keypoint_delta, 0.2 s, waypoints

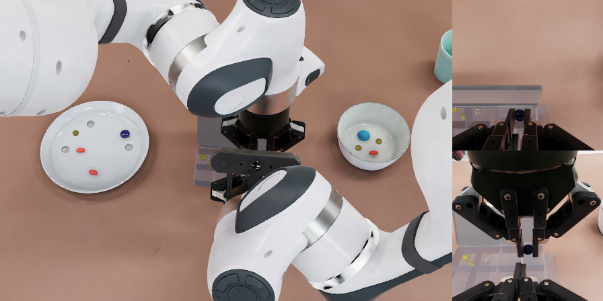R 29 825 448, 8 62 78, 100 0 -10, 1. L 42 819 485, 0 100 0, 99 0 -10, 15. Camera 854, -2 86 52, 100 2 0

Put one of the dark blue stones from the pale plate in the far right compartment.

R500500500505500499496500500 L501499500487499501512500498
